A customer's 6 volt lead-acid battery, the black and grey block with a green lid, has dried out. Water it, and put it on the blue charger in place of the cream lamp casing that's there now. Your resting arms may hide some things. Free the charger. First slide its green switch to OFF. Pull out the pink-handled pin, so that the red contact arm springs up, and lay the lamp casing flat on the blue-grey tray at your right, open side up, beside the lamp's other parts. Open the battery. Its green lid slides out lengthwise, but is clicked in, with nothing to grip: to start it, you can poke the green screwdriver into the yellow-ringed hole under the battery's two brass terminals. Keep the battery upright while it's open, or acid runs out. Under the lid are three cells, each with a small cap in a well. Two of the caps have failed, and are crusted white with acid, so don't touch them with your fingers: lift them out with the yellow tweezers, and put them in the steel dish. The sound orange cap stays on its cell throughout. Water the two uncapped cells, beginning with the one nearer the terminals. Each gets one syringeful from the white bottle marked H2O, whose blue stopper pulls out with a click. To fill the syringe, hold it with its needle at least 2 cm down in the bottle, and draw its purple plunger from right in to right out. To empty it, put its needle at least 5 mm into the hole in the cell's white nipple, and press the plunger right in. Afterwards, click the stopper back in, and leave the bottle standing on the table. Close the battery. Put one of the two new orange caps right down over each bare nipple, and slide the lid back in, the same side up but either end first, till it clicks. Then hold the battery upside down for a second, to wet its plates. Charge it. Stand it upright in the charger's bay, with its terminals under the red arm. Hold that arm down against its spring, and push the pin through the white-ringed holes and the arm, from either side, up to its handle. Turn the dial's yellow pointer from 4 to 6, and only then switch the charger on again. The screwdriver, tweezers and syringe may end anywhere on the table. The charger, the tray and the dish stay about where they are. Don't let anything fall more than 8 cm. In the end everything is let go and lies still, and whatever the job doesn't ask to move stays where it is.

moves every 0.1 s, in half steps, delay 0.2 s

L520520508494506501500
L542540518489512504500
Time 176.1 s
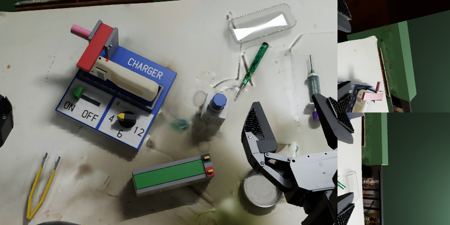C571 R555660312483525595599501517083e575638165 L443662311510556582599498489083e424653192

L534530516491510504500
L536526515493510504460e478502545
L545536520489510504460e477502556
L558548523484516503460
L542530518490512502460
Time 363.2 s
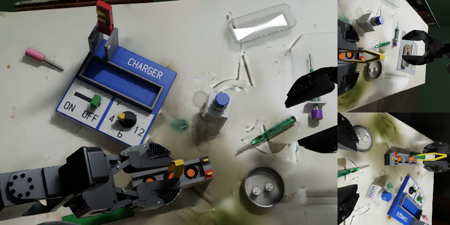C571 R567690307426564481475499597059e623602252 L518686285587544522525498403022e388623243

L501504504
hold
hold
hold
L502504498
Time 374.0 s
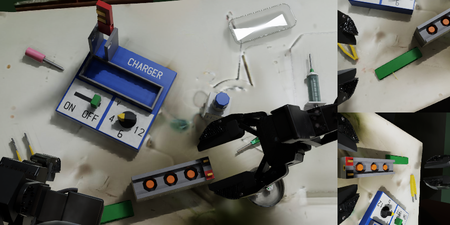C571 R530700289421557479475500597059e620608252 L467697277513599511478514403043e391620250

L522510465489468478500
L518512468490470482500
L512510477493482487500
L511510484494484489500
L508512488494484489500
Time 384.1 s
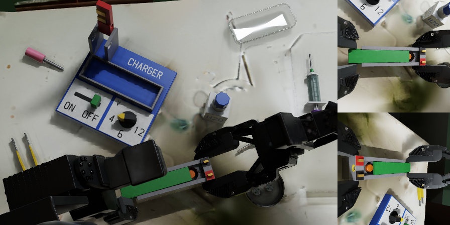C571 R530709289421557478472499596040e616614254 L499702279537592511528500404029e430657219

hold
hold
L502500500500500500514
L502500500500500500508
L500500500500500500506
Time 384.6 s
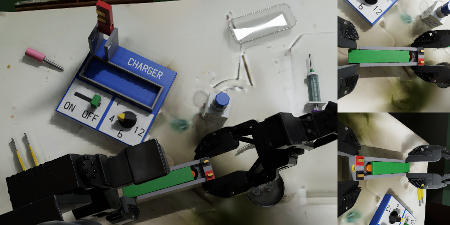C571 R530709289421557478472499596040e616614254 L500702280537592511528500404030e431658220

hold
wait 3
L498500500503500493500
L494500499505500485500
L488500492505500476500
L484502491506500470500
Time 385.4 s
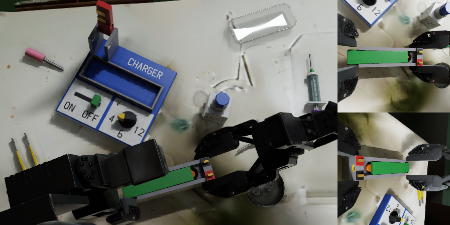C571 R530709289421557478472499596040e616614254 L500702280540591512528501404036e430657216

L480502492508498468500
L476504493508496470500
L478504490506498470500
L478504490506498470500
L476508495505498476500
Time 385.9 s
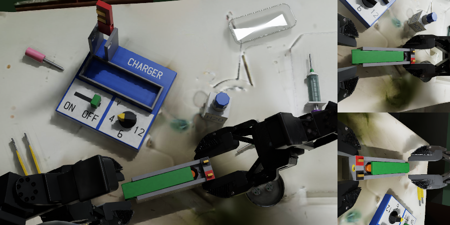C571 R530709289421557478472499596040e616614254 L498701279563576518527501404036e423653195

L480508494502498481500
L487506496502498489470
L491504498500498498470
L500502498500500500477e492498502
L502500500500500500493
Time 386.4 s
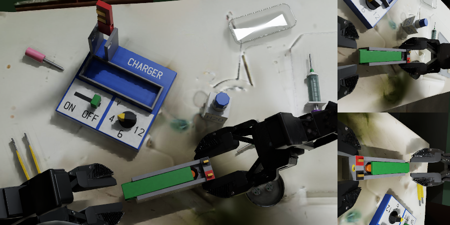C571 R530709289421557478472499596040e616614254 L495702278574564522528500404022e421649185

hold
hold
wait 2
L507498503
L513498504
L518498507
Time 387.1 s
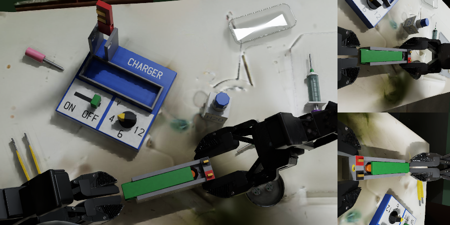C571 R530709289421557478472499596040e616614254 L495703278574564521528500404005e420649186

L520498506
L518500507
L515502505
L511502504
L511502504
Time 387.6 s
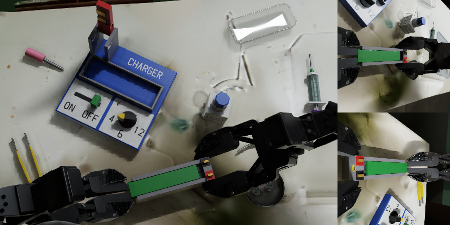C571 R530709289421557478472499596040e616614254 L499702279574564521528500404005e422650187

L513502504e496502511
L513502504e494502511
L506500499
L506498499
L505500497
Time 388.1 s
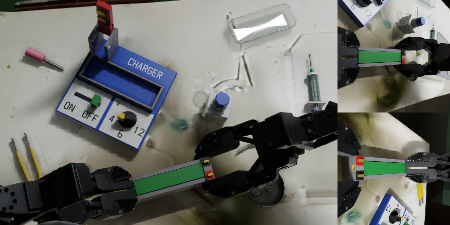C571 R530709289421557478473499596040e616614254 L501702280573564522528500404005e422651189

L505498497
L505498497
L505498497
L505498497
L505498497
R498500500500500500514 L502498498500500498525
R498500500500500500514 L497498496500500498525
R500500500500500500512 L497500496500500500540
R502502502500502500505 L498502498500500500538
L498502498500500500528
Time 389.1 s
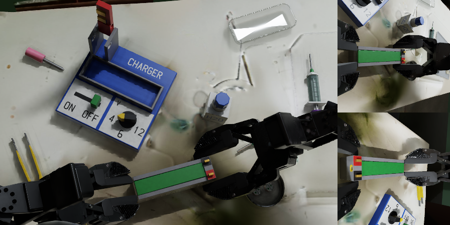C571 R530709289421557478472499596049e616614254 L501702280574564522528500404026e422651189

L498502498500500500515
L498502498500500500506
hold
hold
L498504498
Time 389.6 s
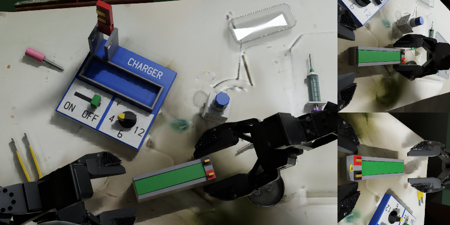C571 R530709289421557478473499596052e617614254 L501702280574563522528500404059e422651189

L498504498
R502476500 L517508503
R500450500 L535512509
R510432508500504498500 L550514514
R519428513502508498500 L550514516
R519448513502508500500 L537510511e504510532
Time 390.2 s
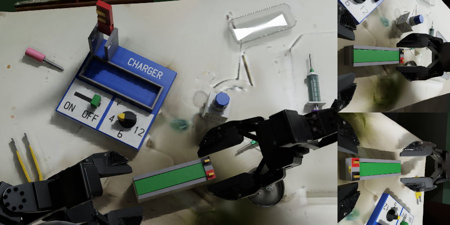C571 R531703289421558479474500597052e619610252 L505704281574564522528500404059e423652191

R532466516502508500507 L528508509e496508529
R551478522502512498507 L526510507500504502500
R566478532501514496506 L532510508
R538484519502508498500 L522504506
R539490521502508500500 L509502502500500500468
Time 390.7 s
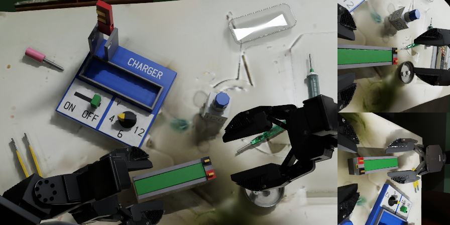C571 R541694293421559487484500599058e626602245 L513706284574564521527500404059e426655197

R547492521502510500500 L500502502500500500468
R554496524501512496500 L500500502500500500474e488498511
R542494518500508498500 L500500502500500500489e486498511
R525494513 L500500500500500500489
R523494514502504498500 L500500500500500500489
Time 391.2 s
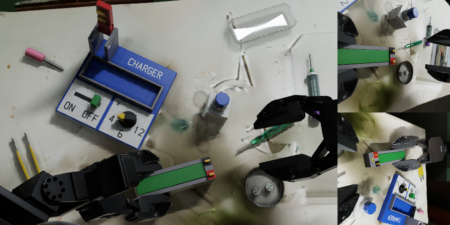C571 R552692298421561494492500600059e628599241 L515707284574564521527500404040e426655199

R518494511502506498500e505500487
R518494511
R513496505
R513498505500502500500
R511496506 Le487498509
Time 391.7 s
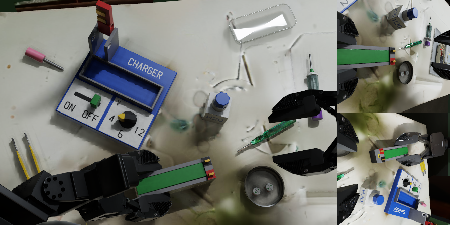C571 R558691300421562497496500600059e629599239 L515707284574564521527500404040e425655200

R513496505500504500500 Le487498509
R513496505
R509498504
hold
hold
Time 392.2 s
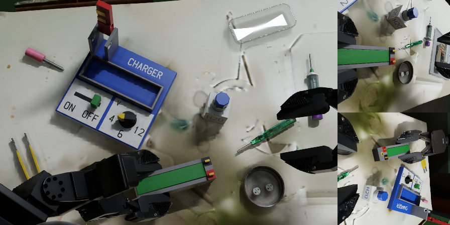C571 R561690302421562499499500600059e630598238 L515707284574564521527500404040e424655201

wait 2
R502498502500510500500 L500474500
R504496501500520498500 L500448500500498498490
R507498496500524498500 L495426515506494489490
R503498495500524500500 L485424526509490484490
R507500493498524500500 L475430529507488484490
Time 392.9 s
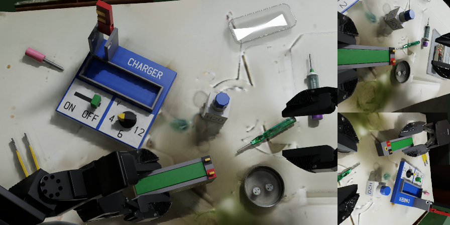C571 R562689303422562507508499600059e631596235 L515701284575563522528499404040e423655200

R507500493498522498500 L475432536507488484490e489494488
R505500495498522498500 L471434540507490482490e490494492
R503498495498522500500 L466438544509490484490
R503500493498516500500 L475458529506492489490
R505502493498516500500 L477458529506492489490
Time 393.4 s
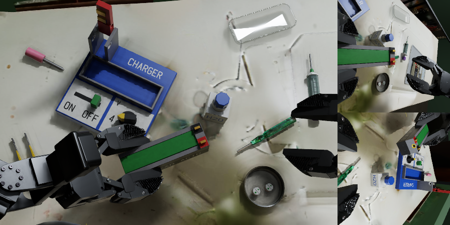C571 R564689303426562524529499596059e633592227 L509685292580551532537500407040e422653197

R505500495498520500500 L473450536505490485490
R507500493498522498500 L464440546509488484490
R503500493498514498500 L476458531506492489490e490498502
R503500495498522500500 L477458529506492489490e489498504
R510498498500534500500 L470448535507492486490
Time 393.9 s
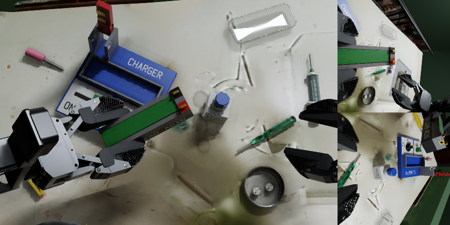C571 R566688303431563535545500589059e634589222 L502674301582541541544500410040e423653196

R510500490498536498500 L477458529543510510490
R508498490498536498500 L492480512577530536490
R507498493498536500500 L501502496588538550490
R506498491498536500500 L501506496588538550490
R508500490498536500500 L502502498590538549490e424462546
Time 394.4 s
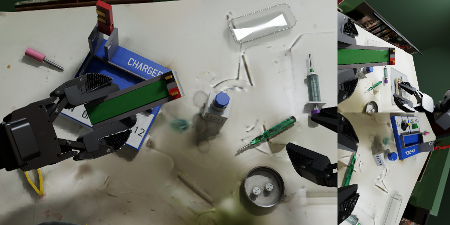C571 R570687304445563555570499571059e634585216 L498667306582534546533537413040e414650198

R508498490496534501500 L500502498590538549490e433464550
R504498491496528501500 L502500498590540549490
R503498493498524498500 L502500500588538550490
R501500494500512500500 L500498502588538550490
R494502493 L500496500590538549490
